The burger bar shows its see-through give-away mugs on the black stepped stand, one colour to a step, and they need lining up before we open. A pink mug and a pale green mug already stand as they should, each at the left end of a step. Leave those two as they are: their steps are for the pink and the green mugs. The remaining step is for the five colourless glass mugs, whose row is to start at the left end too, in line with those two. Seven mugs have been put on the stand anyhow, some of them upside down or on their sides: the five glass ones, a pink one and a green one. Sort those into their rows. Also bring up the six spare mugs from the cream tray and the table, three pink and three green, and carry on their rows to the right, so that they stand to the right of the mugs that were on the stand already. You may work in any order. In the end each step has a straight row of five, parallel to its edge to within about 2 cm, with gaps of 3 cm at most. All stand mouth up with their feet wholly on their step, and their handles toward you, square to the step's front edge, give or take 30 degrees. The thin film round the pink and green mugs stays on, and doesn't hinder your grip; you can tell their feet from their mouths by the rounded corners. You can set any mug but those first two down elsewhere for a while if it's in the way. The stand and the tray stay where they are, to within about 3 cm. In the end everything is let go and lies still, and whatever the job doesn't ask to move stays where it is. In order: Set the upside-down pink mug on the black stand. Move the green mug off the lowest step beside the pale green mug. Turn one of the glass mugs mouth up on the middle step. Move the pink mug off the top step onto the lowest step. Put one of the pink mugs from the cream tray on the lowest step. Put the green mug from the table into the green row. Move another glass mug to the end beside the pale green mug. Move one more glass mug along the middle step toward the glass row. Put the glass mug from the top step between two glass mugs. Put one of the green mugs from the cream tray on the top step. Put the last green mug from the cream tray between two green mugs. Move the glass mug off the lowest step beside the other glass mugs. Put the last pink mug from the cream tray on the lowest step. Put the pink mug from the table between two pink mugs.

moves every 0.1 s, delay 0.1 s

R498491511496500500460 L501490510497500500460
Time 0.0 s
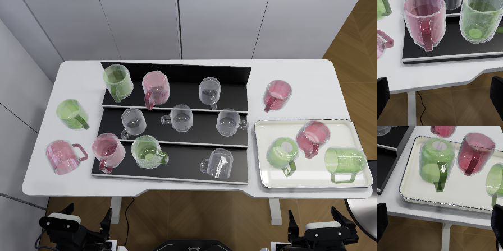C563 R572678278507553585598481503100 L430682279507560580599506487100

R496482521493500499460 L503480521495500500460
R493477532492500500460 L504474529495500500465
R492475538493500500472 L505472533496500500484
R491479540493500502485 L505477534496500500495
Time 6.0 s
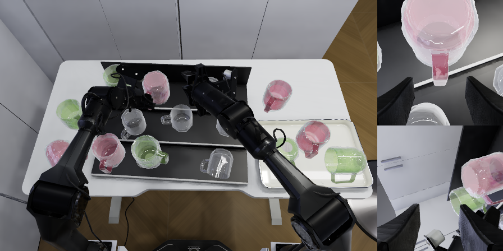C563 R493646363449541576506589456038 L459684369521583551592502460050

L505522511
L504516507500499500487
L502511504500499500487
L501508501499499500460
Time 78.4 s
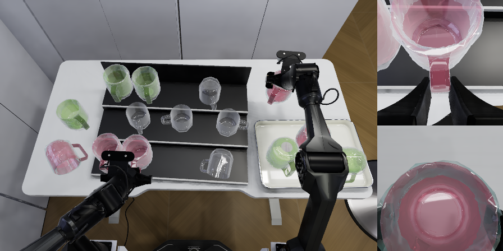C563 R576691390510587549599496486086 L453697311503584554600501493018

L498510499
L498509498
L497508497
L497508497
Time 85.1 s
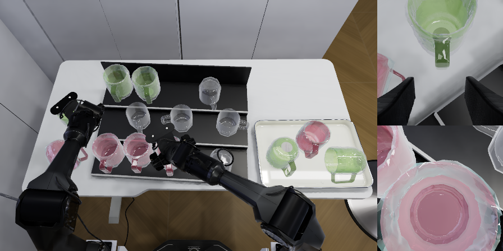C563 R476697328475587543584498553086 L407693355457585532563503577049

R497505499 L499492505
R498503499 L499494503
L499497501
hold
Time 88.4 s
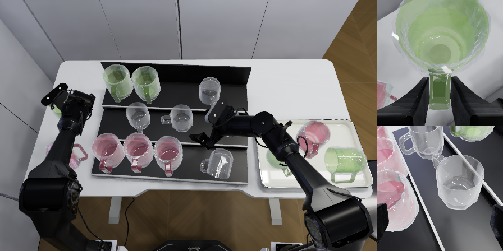C563 R502678342429559539552505586099 L399691362455584531560502580021

R508496506507503504500
R506496504505502503500
R503496502503502502500
R502496500
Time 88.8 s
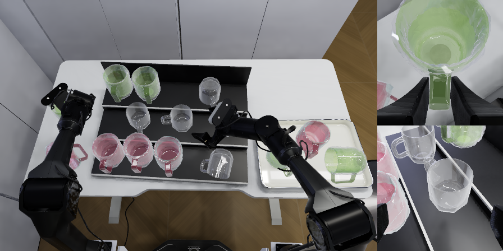C563 R504678344429555544553501585099 L399691362455584531560502580021

R501497499
R500497498
R500497498
R500497499
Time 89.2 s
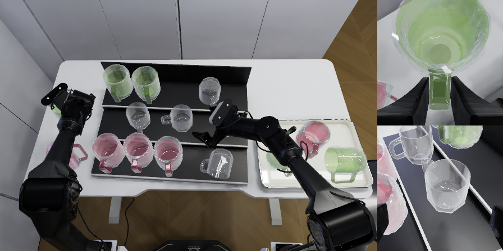C563 R504678344429555545554501584099 L399691362455584531560502580021

R500498499
hold
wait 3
L507489504503503500490
L514478507506505500490
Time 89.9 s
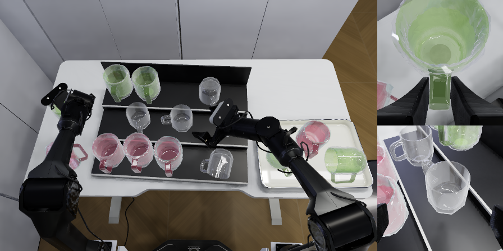C563 R504677344429554546555501584099 L399691362455584531560502580021

L527461513510511501490
L538449518514515501490
L544444519516518502490
L545443518518519502490
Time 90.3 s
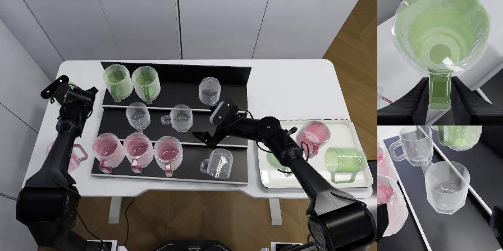C563 R504677344429554546555501584099 L408676365460578547569493572021

L543446517518520503490
L541449516518520503490
L543456514516521504490
L545460513515522505490
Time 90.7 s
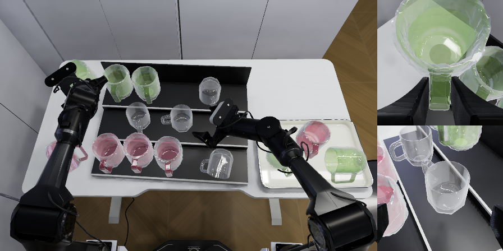C563 R504677344429554546555501584099 L421660369470567568583483553021

L547469510512522505490
L548477507509520504490
L548485503506519503490
L548490500504517503490
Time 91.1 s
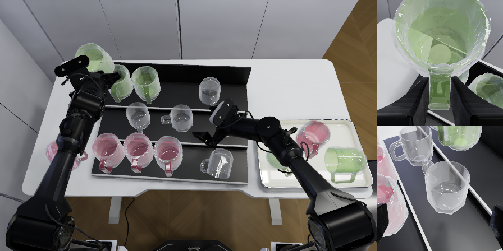C563 R504677344429554546555501584099 L433652370481559579592483535021

L549493498503517502490
L549495497502516502490
L549497496500516502490
L549498495499515502490
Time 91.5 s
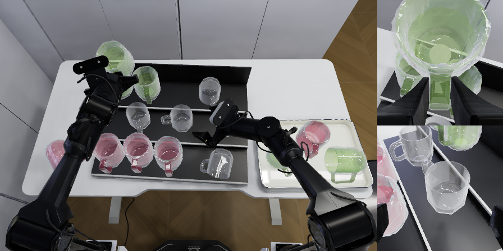C563 R504677344429554546555501584099 L449651368495558582598486516021

L549499495498515502490
L549503496497514502490
L547511499494513503490
L546518501492512503490
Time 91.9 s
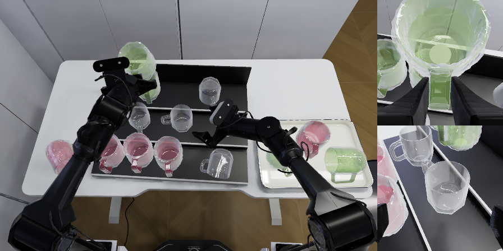C563 R504677344429554546555501584099 L462650365505559581599488503021

L542525504490510504490
L539530507489508505490
L532535511488506505490
L526538514488505505490
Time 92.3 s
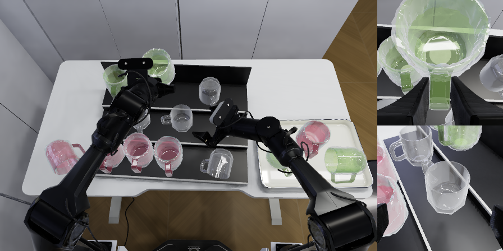C563 R504677344429554546555501584099 L475658366509569572600494493021

L520540515488503505490
L517540514489502504490
L513535512491501504490
L511531510492501503490
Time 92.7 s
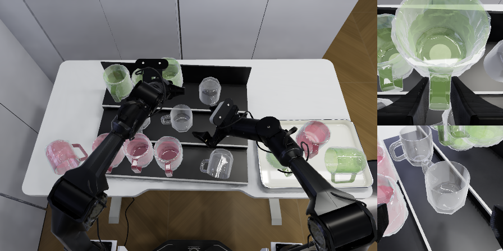C563 R504677344429554546555501584099 L479669369506577563600498493021

L508525508494501502490
L507522506495501501490
L506519505496501501490
L506516505497500501490
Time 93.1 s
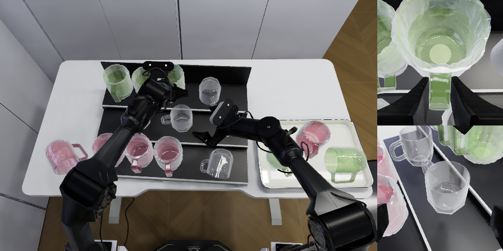C563 R504677344429554546555501584099 L480677371504582557600501492021

L505514504
L505512503
L504512503
L504513503499501500490
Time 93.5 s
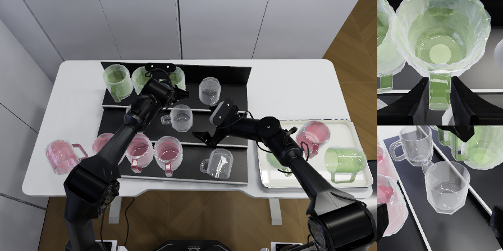C563 R504677344429554546555501584099 L481680372503583556600502492021

L504515503
L504516503
L504513502
L504510503
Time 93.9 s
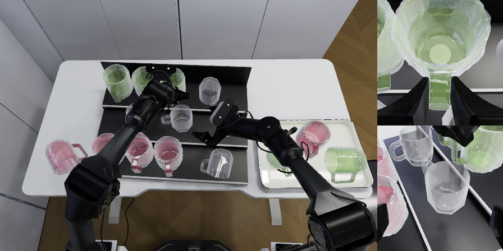C563 R504677344429554546555501584099 L481683372503584555600502492021

L504507502
L504507502
L504507502
L504506502
L503505502
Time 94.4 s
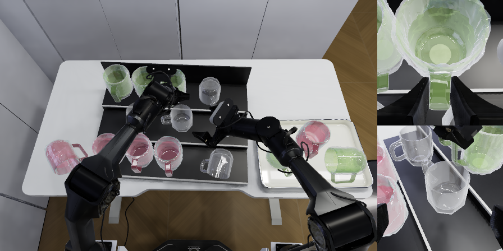C563 R504677344429554546555501584099 L481684372503584555600502492021

L502504501
L501502500
hold
hold
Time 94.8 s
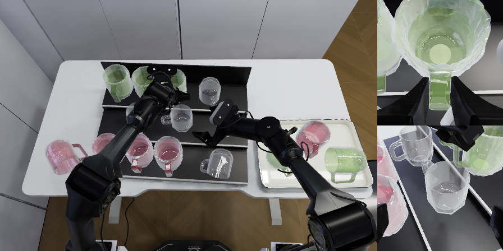C563 R504677344429554546555501584099 L481685373504583555600501492021

hold
R499502502500499501500 L500501500500500500519
R498504504501498501500 L500501500500500500519
R496508506502498501500 L500501499500500500515
R495512508502497501500 L499500499
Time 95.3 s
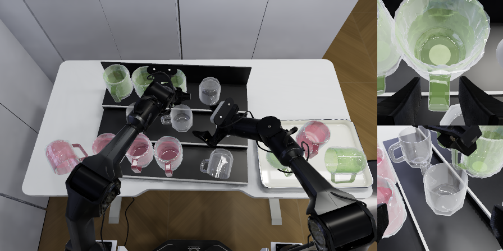C563 R504677345429553546554500584099 L481685373504583555600501492038

R495514508502497501500 L499494495
R496514508502498500500 L499487491
R496512506 L493478481499504501500
R496510505 L487472473499508502500
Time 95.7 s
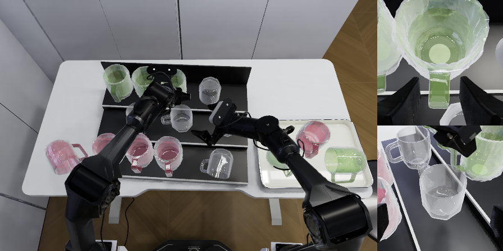C563 R503679347427550546552498585099 L481683372504583555600501492039

R496509505500499500500 L487474473498509503500
R495509505 L482478472498510503500
R494508505 L477483471498511503500
R492507505 L473486468499512503500
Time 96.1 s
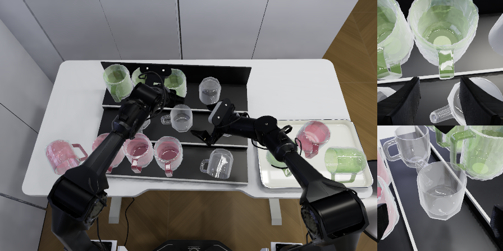C563 R503682348427550546552498585099 L477674364507583555598504482039

R491506505 L473487467499512502500
R493504505 L476489466501512501493
R494503503 L477490466502512501493
R496502502 L479493465503512501500
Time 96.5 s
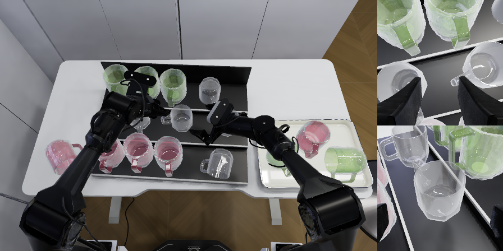C563 R502683349427550546552499585099 L466671352512584553595506469034

R496502502 L480495465504513501500
R496502502 L483496464506516501500
R496502502 L484495463508518502500
R497502501 L488488464510518502500
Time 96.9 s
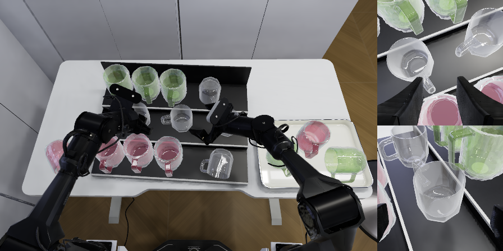C563 R501683350427550546552498585099 L457670338519582554588510453032

R498501500 L491482468510516502500
L494480474509513502500
L496482478507510502500
L498487481504508501500
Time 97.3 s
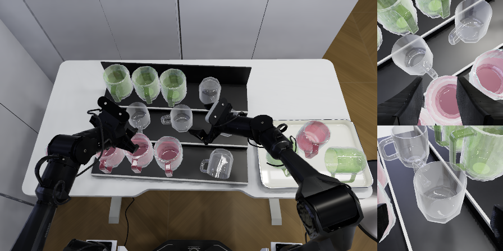C563 R501683350427550546552498585099 L453664330526576560579519442032

L499491483502507501500
L500493485501506500500
L501494487501505500500
L501495489501504500500
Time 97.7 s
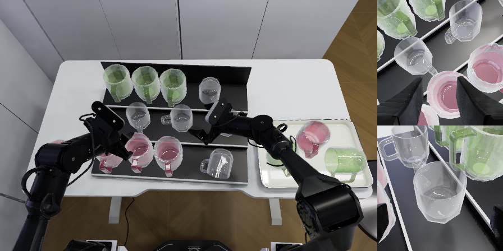C563 R501683350427550546552498585099 L452661326528574561576521438032

L501495489500503500500
L501497492
L502497491500503500500
L503496491502505500500
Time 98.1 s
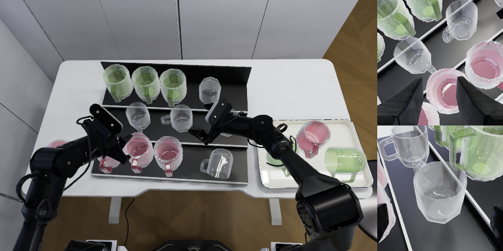C563 R501683350427550546552498585099 L452660324529574561574523437032

L503497492502504500500
L503499494
L502500496
L502500497
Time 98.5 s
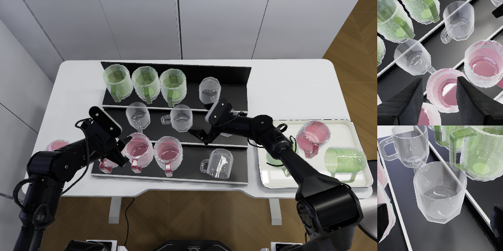C563 R501683350427550546552498585099 L452659323530572562572525435032

L502500497
L503500497
L502500498
L501500498
hold
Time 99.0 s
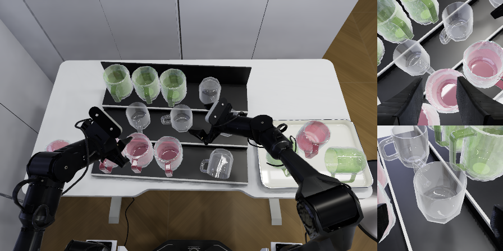C563 R501683350427550546552498585099 L453659322531572562572525435032

hold
hold
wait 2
R491506505
R482511510
